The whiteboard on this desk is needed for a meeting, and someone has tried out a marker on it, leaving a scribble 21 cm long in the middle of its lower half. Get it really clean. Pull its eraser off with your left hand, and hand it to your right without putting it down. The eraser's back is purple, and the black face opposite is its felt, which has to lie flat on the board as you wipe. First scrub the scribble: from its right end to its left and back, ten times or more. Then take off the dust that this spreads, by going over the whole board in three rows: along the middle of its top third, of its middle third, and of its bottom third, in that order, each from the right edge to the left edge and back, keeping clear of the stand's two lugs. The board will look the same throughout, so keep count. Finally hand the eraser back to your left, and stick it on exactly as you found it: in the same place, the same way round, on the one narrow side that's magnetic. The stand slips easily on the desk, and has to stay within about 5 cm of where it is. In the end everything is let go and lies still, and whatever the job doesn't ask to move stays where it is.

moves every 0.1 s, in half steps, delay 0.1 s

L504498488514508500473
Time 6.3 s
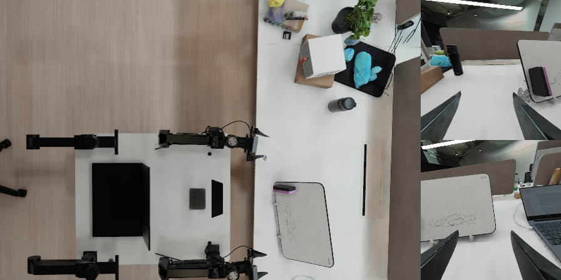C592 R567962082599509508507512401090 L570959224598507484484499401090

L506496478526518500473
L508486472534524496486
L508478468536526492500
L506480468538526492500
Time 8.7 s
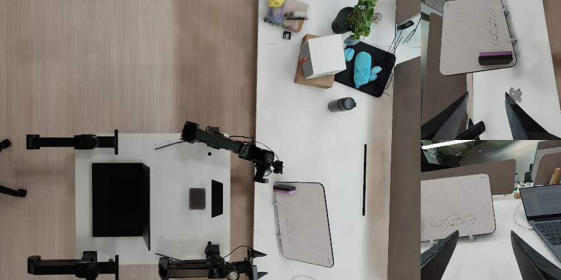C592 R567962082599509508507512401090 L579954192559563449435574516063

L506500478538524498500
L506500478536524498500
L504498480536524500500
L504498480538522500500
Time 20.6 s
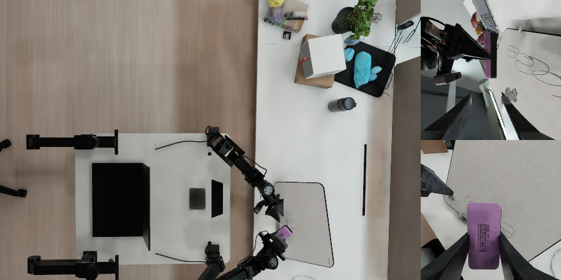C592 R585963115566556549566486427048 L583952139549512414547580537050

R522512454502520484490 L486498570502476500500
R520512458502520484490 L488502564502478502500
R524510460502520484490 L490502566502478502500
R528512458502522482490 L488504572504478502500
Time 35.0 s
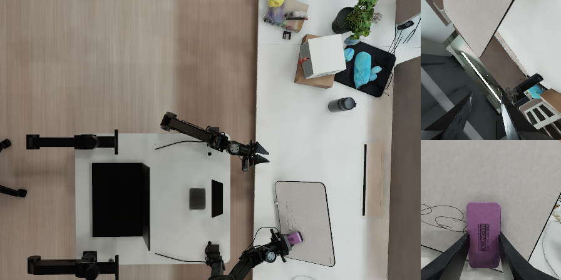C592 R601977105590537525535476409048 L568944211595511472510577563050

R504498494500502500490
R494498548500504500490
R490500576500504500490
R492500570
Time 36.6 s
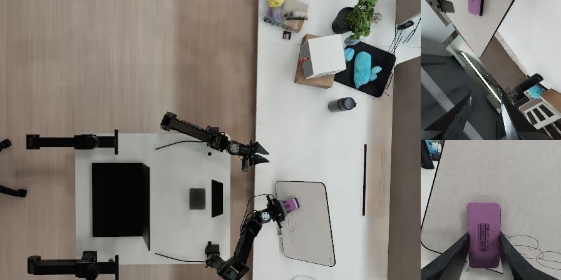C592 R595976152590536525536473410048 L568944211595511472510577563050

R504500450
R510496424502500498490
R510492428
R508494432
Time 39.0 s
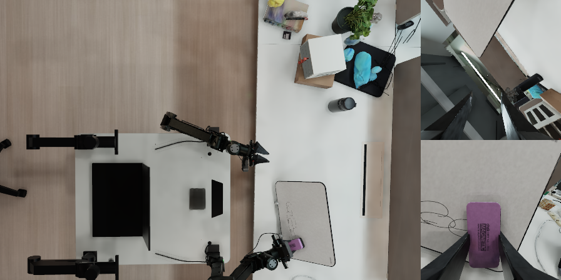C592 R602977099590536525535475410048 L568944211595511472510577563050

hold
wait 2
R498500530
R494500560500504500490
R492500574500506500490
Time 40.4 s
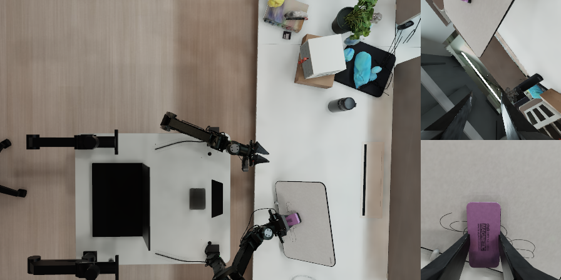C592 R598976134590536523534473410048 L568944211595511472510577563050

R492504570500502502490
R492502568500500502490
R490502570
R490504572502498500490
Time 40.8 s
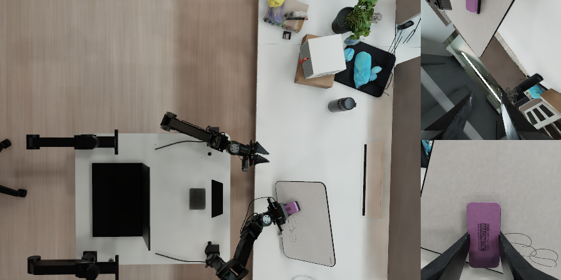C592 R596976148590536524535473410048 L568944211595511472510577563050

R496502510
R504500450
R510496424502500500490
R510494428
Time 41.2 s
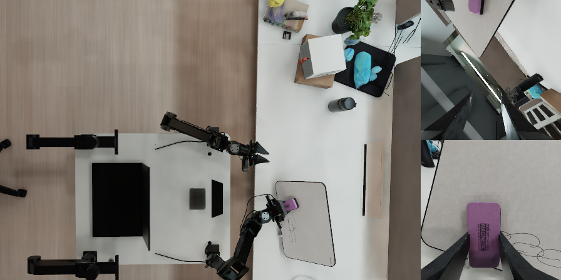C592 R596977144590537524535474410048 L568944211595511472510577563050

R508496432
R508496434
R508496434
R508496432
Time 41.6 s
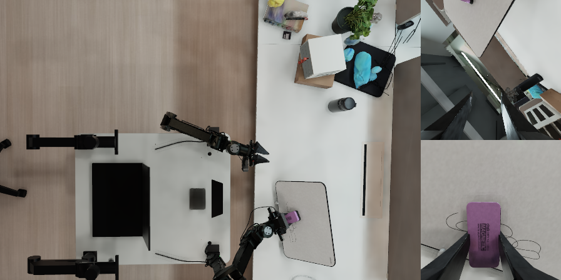C592 R597977131589537525535475410048 L568944211595511472510577563050

R508496434500494498490
R508496434500494498490
R508496434
R508498434
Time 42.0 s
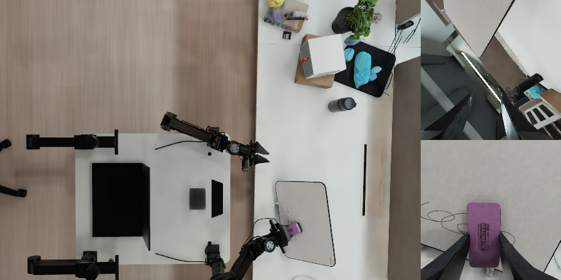C592 R599977116589537525536475410048 L568944211595511472510577563050

R510498434500498498490
R512498434500500498490
R512496434
R504498490500502500490
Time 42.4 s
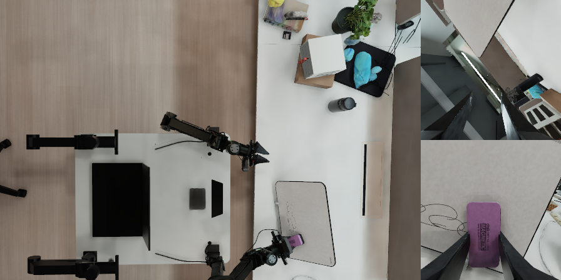C592 R602976102590537525535475410048 L568944211595511472510577563050

R494500550500504500490
R488502578
R490502570
R494500568502506500490
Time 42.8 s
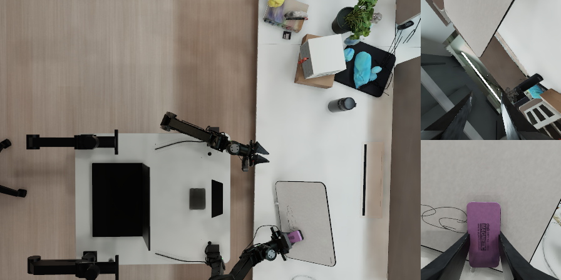C592 R600976110590537524535474410048 L568944211595511472510577563050

R494500570
R492500568
R492500568
R492502570
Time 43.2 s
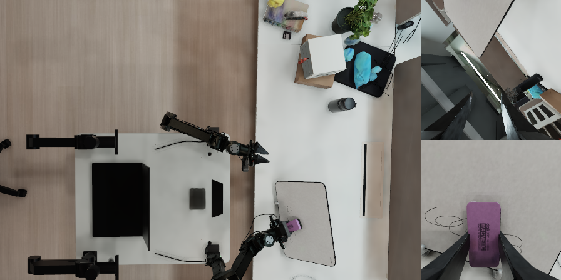C592 R599976125590536523534474410048 L568944211595511472510577563050

R492502570
R492504570
R492504568
R492502570500500502490
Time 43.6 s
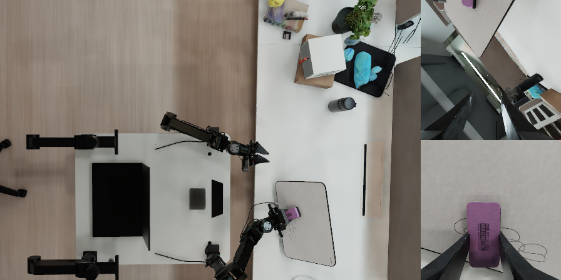C592 R597976139591536523533473410048 L568944211595511472510577563050

R490502572
R490504572502498500490
R496504510
R504500450502500500490
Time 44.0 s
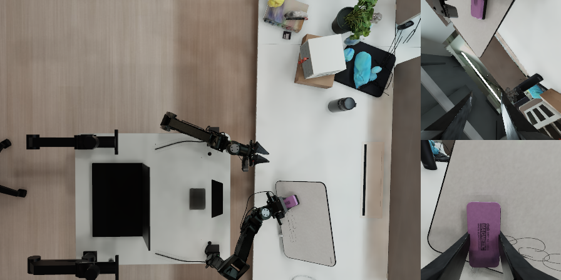C592 R595977152590537525536473411048 L568944211595511472510577563050

R510494424502498500490
R510492428
R508496432
R508498434
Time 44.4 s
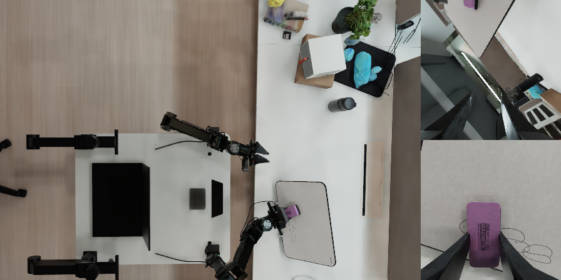C592 R597977138589537525536475410048 L568944211595511472510577563050

R508496432
R508496432
R508496434
R508496434
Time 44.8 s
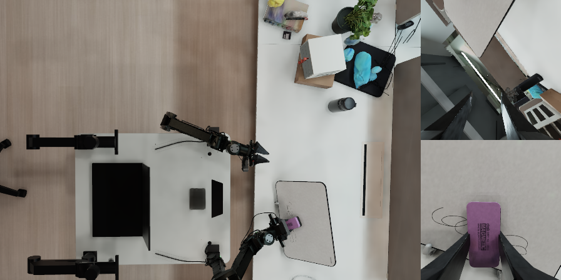C592 R599977122589537525536475410048 L568944211595511472510577563050

R508496434
R506498440
R504498464
R504498472
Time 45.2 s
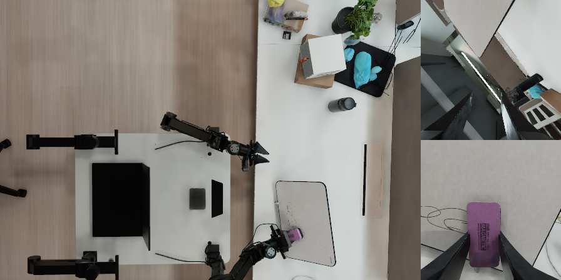C592 R600977110590537525535475410048 L568944211595511472510577563050

R506496472
R506498470
R504498476500500498490
R502498484
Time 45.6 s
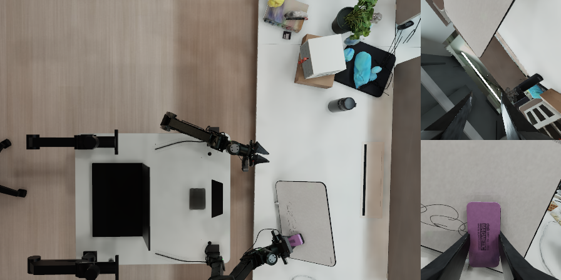C592 R601977104590537525536476410048 L568944211595511472510577563050

R502498484
R502498486
R502500488
R502500488
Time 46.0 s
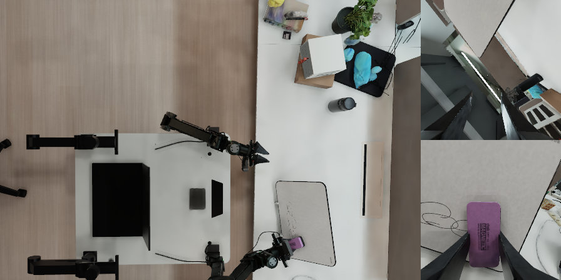C592 R602977101590536525535475410048 L568944211595511472510577563050

R504498488500500500490
R502500492
hold
hold
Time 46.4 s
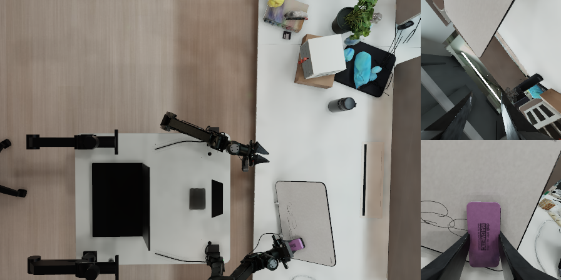C592 R602977099590536525535476410048 L568944211595511472510577563050

hold
R496500528500502500490
R492500558500504500490
R492498574500506500490
R494498570502506500490
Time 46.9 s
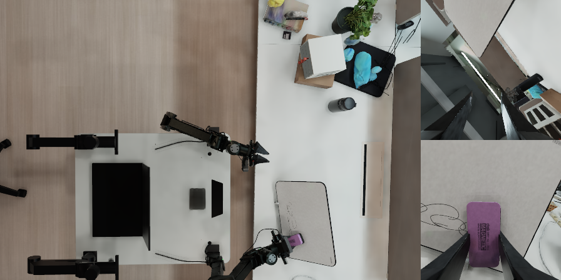C592 R601976108590537524535474410048 L568944211595511472510577563050

R494500568502506500490
R492502568
R492502570
R492502570
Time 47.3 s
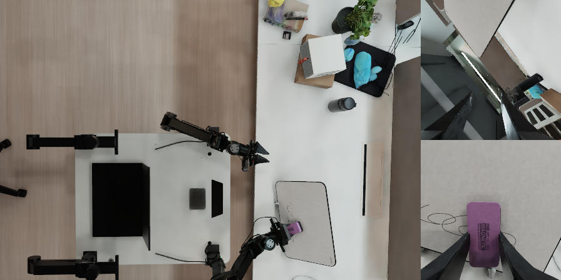C592 R599976121590536523534474410048 L568944211595511472510577563050

R492502570
R492502570
R490504570
R490504570500500502490
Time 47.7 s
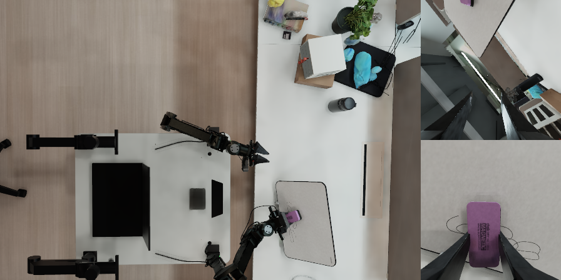C592 R598976136591536523533473410048 L568944211595511472510577563050

R490504570
R490502570502500502490
R490502570
R498502510502500500490
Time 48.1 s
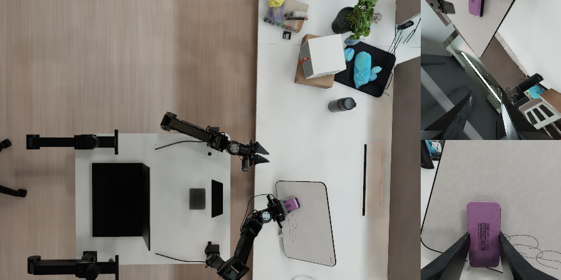C592 R596976150590536524535473410048 L568944211595511472510577563050

R504502452500498500490
R508498424
R510494426
R508496430
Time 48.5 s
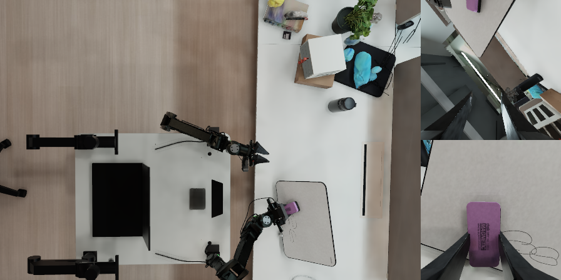C592 R597977140590537524535474410048 L568944211595511472510577563050

R508496434
R508494434
R508496432
R508496432502494498490
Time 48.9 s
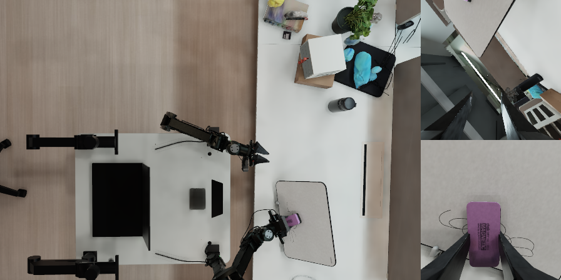C592 R599977125590537524535474410048 L568944211595511472510577563050

R508498432
R506496434
R506496436
R510496436500498498490
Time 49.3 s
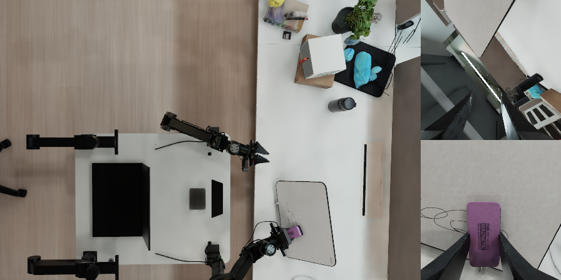C592 R600977112589537525536475410048 L568944211595511472510577563050

R512498434500500498490
R512498434500502498490
R502498492
R494498548500502500490
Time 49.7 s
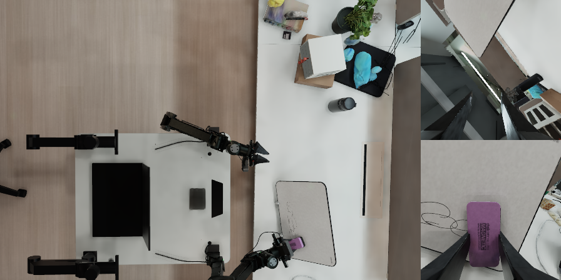C592 R602976100590536523533475409048 L568944211595511472510577563050

R490500576500504500490
R492500572502506500490
R492500568
R494498568
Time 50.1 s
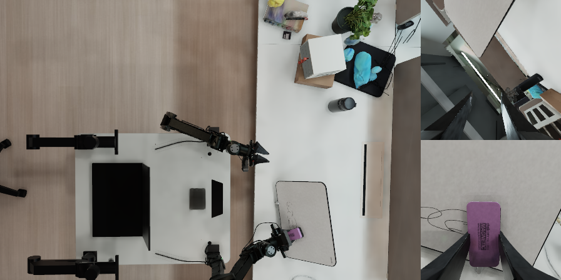C592 R600976116590536523534474410048 L568944211595511472510577563050

R494502568
R492502570
R492502570
R490502570
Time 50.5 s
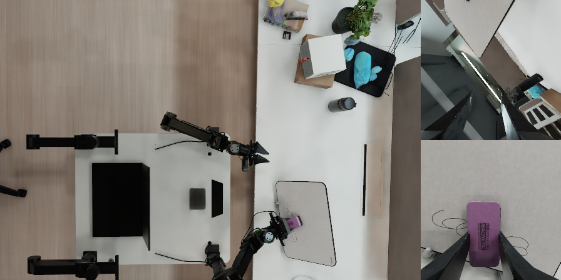C592 R599976128590536523534473410048 L568944211595511472510577563050

R490504568500502502490
R490504570
R492502570
R490502572502500500490
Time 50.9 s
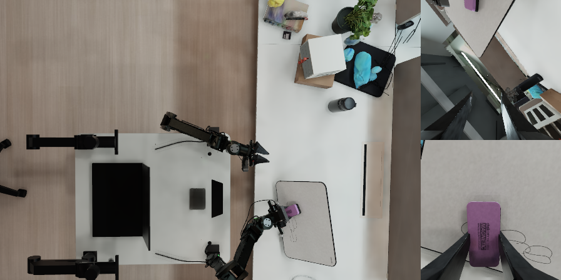C592 R597976143590536523534473410048 L568944211595511472510577563050

R490502570
R498502510502498500490
R504502452
R510498424
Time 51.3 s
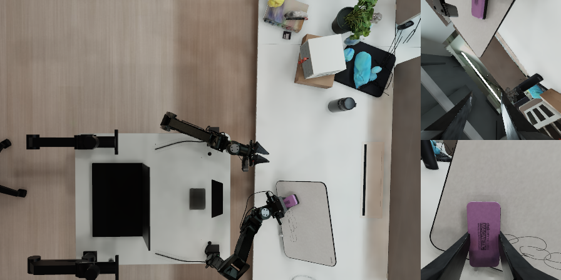C592 R596977148589537525536474410048 L568944211595511472510577563050

R508494426502498498490
R508496430
R508496432
R508494434
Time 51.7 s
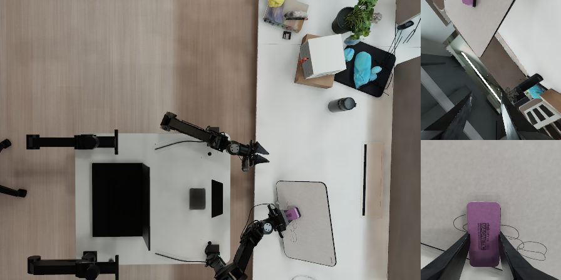C592 R597977135590537525535474410048 L568944211595511472510577563050

R508496432
R508496434
R508496434
R508496434500494498490
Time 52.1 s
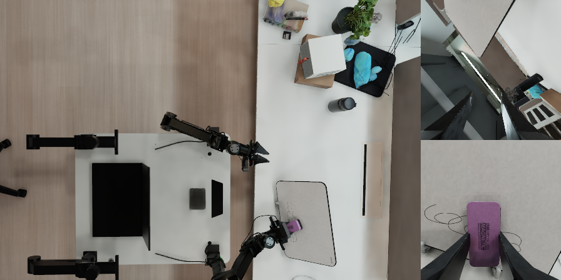C592 R599977120590537525535475410048 L568944211595511472510577563050

R506498438
R502498464
R504496474
R506496472502498500490
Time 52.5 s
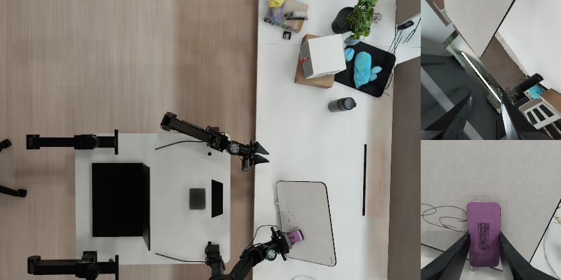C592 R601977109589537526536475410048 L568944211595511472510577563050

R506498470
R502502476500500500490
R500502482
R502500486
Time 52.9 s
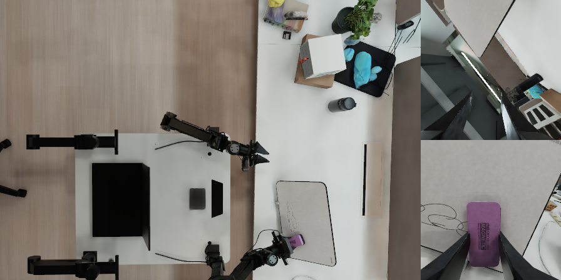C592 R602977102590537525535475410048 L568944211595511472510577563050

R502500488
R502500490500500500490
R502500486
R502500484
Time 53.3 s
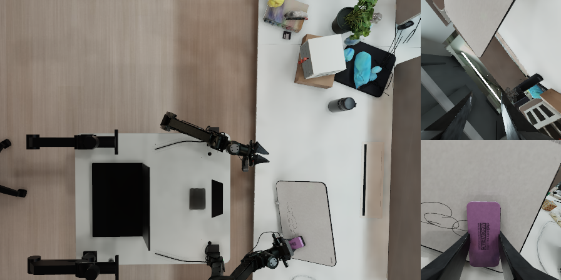C592 R602976101590536526536475410048 L568944211595511472510577563050

R502502490
hold
hold
hold
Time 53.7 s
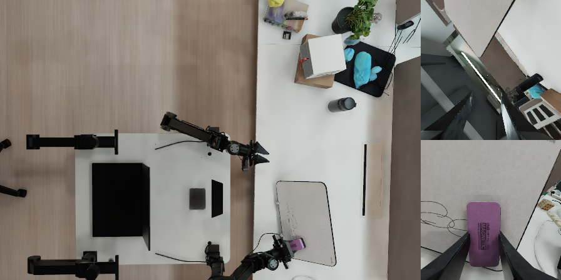C592 R603976099590536525535475410048 L568944211595511472510577563050

R494502530500502500490
R490500560500504500490
R490500576502504500490
R494498570502506500490
R494498568502506500490
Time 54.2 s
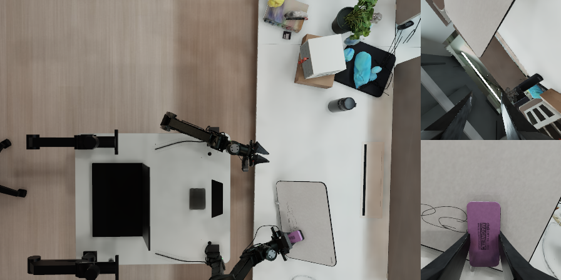C592 R601977112590537523534473410048 L568944211595511472510577563050

R492500568
R492500568
R492500570
R492500570
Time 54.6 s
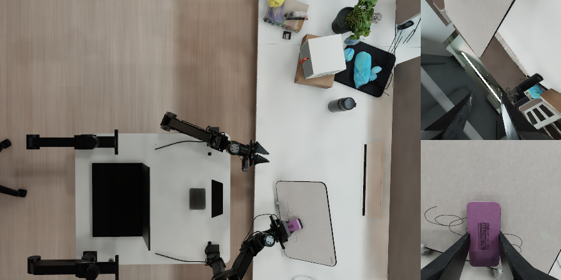C592 R599976125590536523534473410048 L568944211595511472510577563050

R492502568
R492502570
R490502572
R490502572502500502490
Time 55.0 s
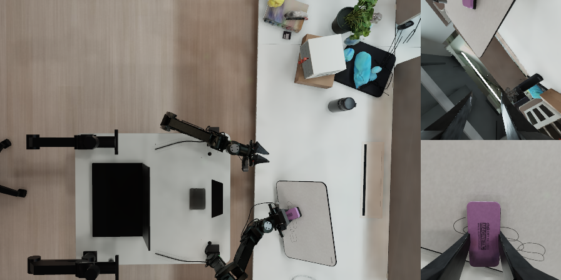C592 R598976139591536523533473410048 L568944211595511472510577563050

R492502570502498502490
R492500568
R496500512502500500490
R502502454502500500490
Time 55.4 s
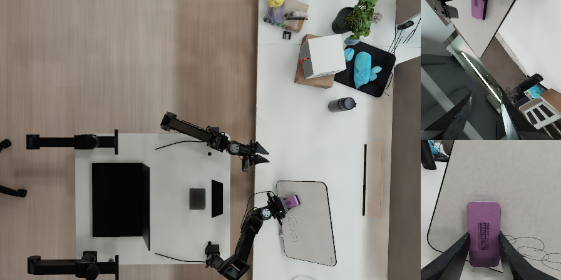C592 R596977152590537525536473411048 L568944211595511472510577563050

R508496424502500498490
R510490426
R508494430
R508494432
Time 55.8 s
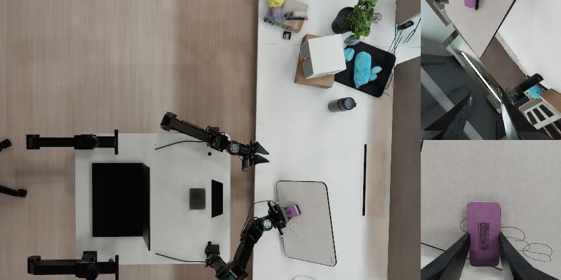C592 R597977138590537524535474410048 L568944211595511472510577563050

R508494434
R510494432502496498490
R508494434
R508494434
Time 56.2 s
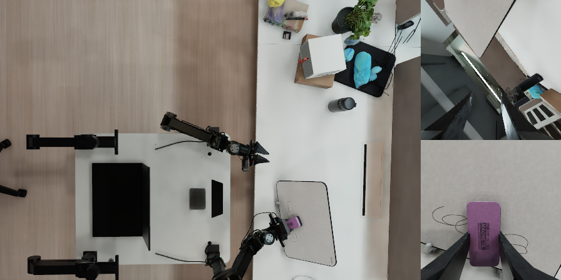C592 R599977122589537525535475410048 L568944211595511472510577563050

R508496434
R508496432
R510496434
R512494434500500498490
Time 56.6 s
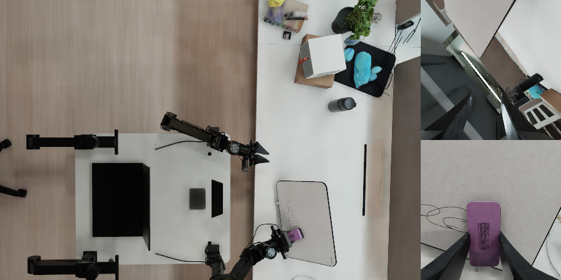C592 R601977109590537525535475410048 L568944211595511472510577563050

R512496436
R502498490498502500490
R492500548498502500490
R490500574500504500490
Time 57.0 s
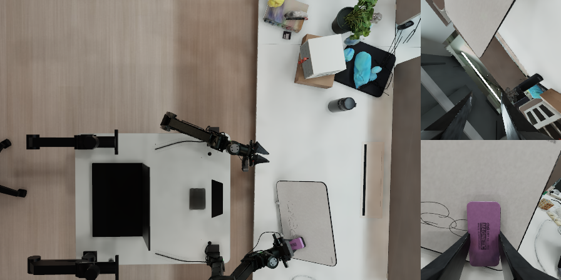C592 R602976102590536524534474410048 L568944211595511472510577563050

R494498570502506500490
R494498568502506500490
R492500568
R492502568
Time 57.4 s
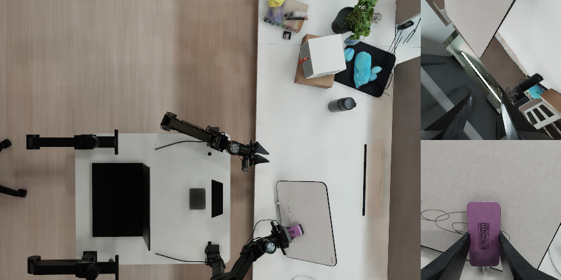C592 R600977119590537523534473410048 L568944211595511472510577563050

R492500570
R492500570
R492500570
R492500568
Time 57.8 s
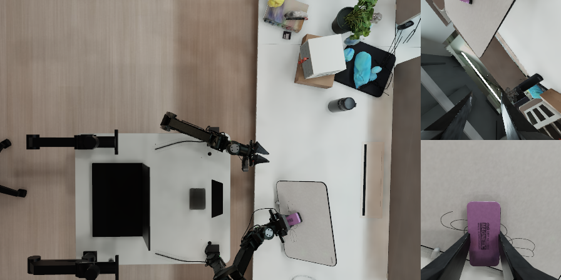C592 R598976134590536523534473410048 L568944211595511472510577563050

R492502570
R492502570502500500490
R490502572
R490500572
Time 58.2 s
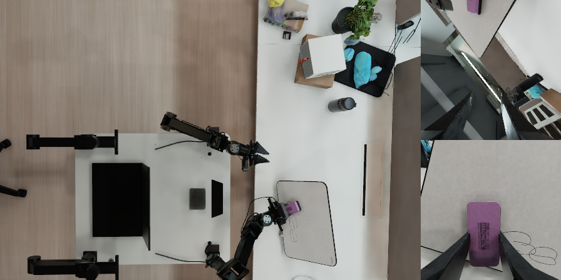C592 R597976146590536524534473410048 L568944211595511472510577563050

R496500512502498502490
R504500450
R510496422502500498490
R510492426
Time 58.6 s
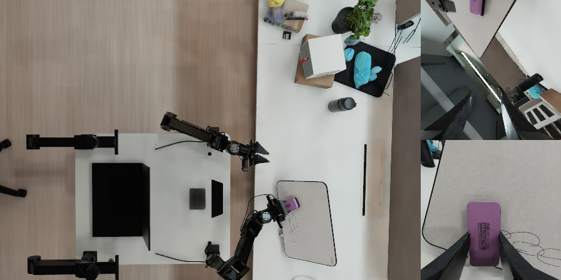C592 R597977144590537525535474410048 L568944211595511472510577563050

R508492432
R508492434
R508494434
R508496432500496500490
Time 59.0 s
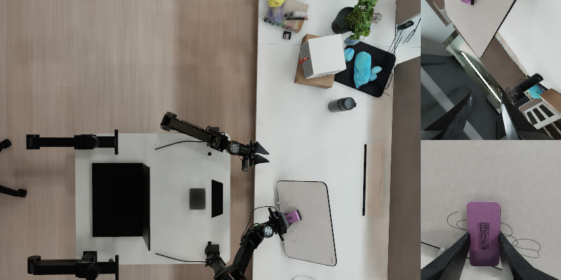C592 R598977131590537525535474410048 L568944211595511472510577563050

R508494432
R508496432
R506500432
R506498440
